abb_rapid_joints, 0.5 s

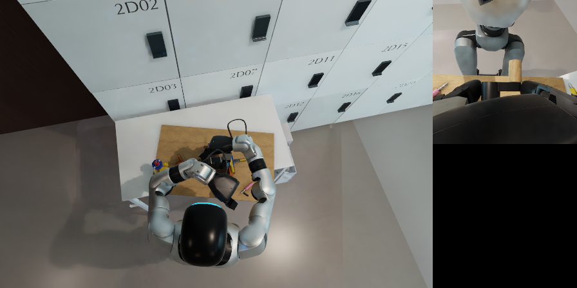R joints -70 -27 48 47 20 -45 59, 276 5 209, -68 17 -71, 4 98 20, 47, tips -29 53 137, -29 108 128, -55 42 57. L joints -63 25 -42 -10 -2 -40 -52, 143 -43 237, -29 3 -96, -62 -77 16, 31, tips 27 62 128, 32 103 127, 56 43 50. Camera -14 -21 1181, 36 2 -93, 8 -100 1
T_ROB_R: MoveAbsJ [-69.5,-26.6,48.0,47.1,20.1,-44.7,58.9], vmax, fine, tool0;
T_ROB_R: g_MoveTo 47.4;
T_ROB_R: Set_thumb [-29.0,52.6,137.2];
T_ROB_R: Set_index [-29.2,107.5,128.3];
T_ROB_R: Set_middle [-55.4,41.8,56.7];
T_ROB_L: MoveAbsJ [-62.9,24.8,-42.2,-10.2,-1.5,-40.1,-52.3], vmax, fine, tool0;
T_ROB_L: g_MoveTo 31.5;
T_ROB_L: Set_thumb [27.1,61.5,128.5];
T_ROB_L: Set_index [31.8,102.6,127.3];
T_ROB_L: Set_middle [56.3,42.6,50.0];

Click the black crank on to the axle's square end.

T_ROB_R: MoveAbsJ [-69.4,-26.6,48.0,47.0,20.2,-44.7,58.9], vmax, fine, tool0;
T_ROB_R: g_MoveTo 0.0;
T_ROB_R: Set_index [-29.2,107.8,128.4];
T_ROB_L: MoveAbsJ [-73.3,18.4,-50.5,-6.1,4.1,-46.2,-60.1], vmax, fine, tool0;
T_ROB_L: g_MoveTo 37.5;
T_ROB_L: Set_thumb [27.0,61.9,128.4];
T_ROB_L: Set_index [31.7,102.2,127.2];
